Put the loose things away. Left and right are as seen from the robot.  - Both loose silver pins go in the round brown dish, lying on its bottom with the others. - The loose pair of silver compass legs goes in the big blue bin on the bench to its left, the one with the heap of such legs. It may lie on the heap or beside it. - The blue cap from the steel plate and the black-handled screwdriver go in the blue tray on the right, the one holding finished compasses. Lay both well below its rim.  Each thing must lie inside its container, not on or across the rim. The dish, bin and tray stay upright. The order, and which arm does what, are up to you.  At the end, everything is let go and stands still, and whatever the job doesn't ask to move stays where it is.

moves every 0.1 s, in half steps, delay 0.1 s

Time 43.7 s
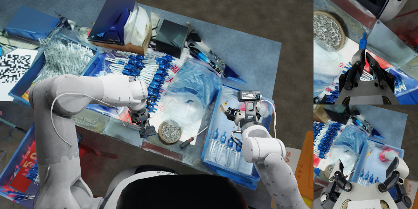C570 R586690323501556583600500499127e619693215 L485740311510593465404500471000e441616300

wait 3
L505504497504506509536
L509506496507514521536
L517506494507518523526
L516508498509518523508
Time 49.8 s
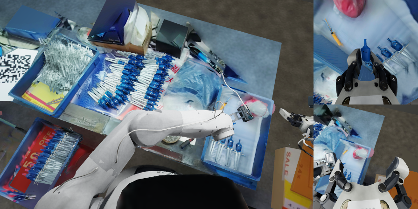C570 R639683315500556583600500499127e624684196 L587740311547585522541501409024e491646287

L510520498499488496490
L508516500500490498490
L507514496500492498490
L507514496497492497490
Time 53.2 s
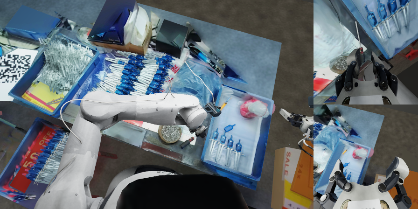C570 R639683315500556583600500499127e624684195 L548734298532594486554470421028e454652301

L483522498495498503500
L485518499495498503500
L487518499495500503500
L485518499495500503500
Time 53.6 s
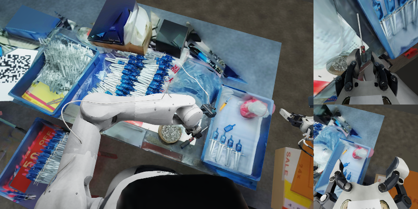C570 R639683315500556583600500499127e624684195 L545738298530594482555468423028e453655301

L489514498
L489514498496498501500
L489514498
L492514500496500501500
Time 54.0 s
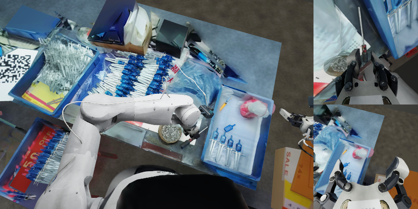C570 R639683315500556583600500499127e624684195 L543741297530593480555466424028e453656301

L492512500
L494508501
L496504499
hold
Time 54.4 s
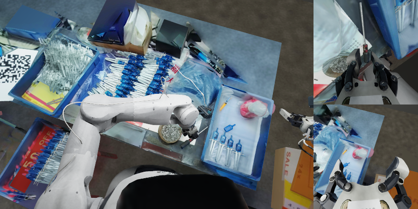C570 R639683315501556583600500499127e624684195 L542742297529593479555465424028e452657301

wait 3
L502506502498498500500
L504510501498494500500
L506510501
L506510499
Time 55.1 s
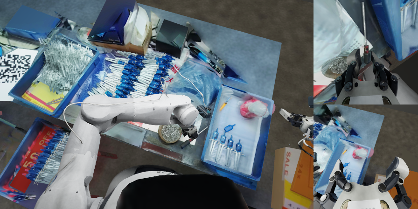C570 R639683315500556583600500499127e624684195 L542744297530593479557465426028e453658300

L506510499500498500500
L505510497
L505510497
L505512497
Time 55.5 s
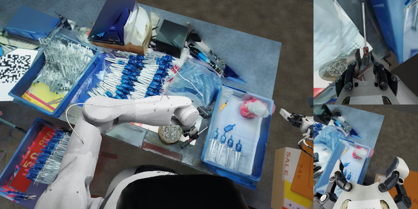C570 R639683315501556583600500499127e624684195 L544745296530593479558465426028e454659300

L504512499
L503512497
L503512497
L505510497
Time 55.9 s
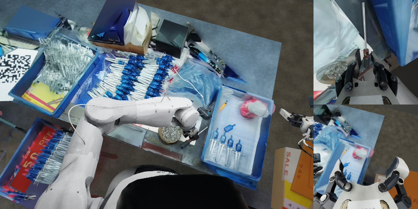C570 R639683315501556583600500499127e624684195 L544748296530593479558465426028e455660299

L504508499
L502506500
L502506500
L502506500
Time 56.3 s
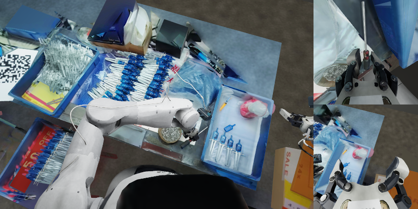C570 R639683315501556583600500499127e624684195 L544749296530593479558465426028e455661299

L502506500
L502506500
L504506499
L500500500
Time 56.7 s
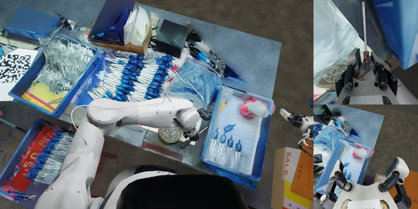C570 R639683315501556583600500499127e624684195 L545750296530593479558465426027e456662299

L500500500
hold
hold
L500500500500500500473
L500500500500500500473
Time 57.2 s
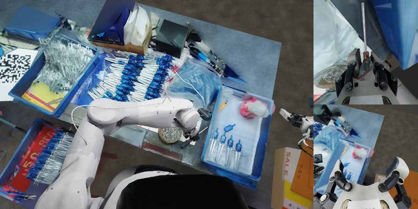C570 R639683315501556583600500499127e624684195 L545750296530593479558465426016e456661299

L500500500500500500484
L500500500500500500484
L500500500500500500485
L500502500
L502504500
L484470510
L466436520
L478446519
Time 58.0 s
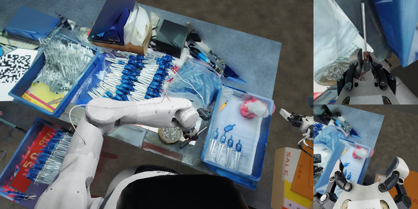C570 R639683315501556583600500499127e624684195 L541745297529593479558465427016e454660300

L497478507
L501496496
hold
hold
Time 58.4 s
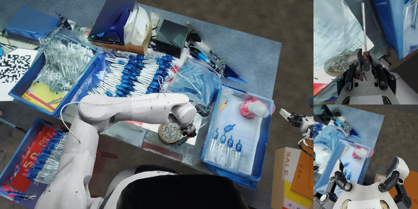C570 R639683315501556583600500499127e624684195 L541742298530593479558465426016e449656301

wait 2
L492454502500496498490
L485408506499492496490
L499404506500490492490
L513422501498490492490
L535456492499492494490
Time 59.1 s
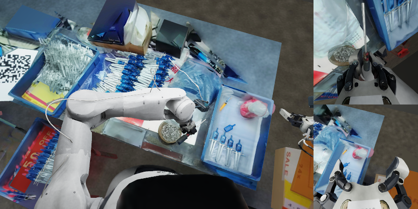C570 R639683315501556583600500499127e624684195 L540726298534592480562462431016e446652302

L554478492499492494490e530520495
L566494485499492494490e543530492
L568498484496490493490
L570500484496490493490
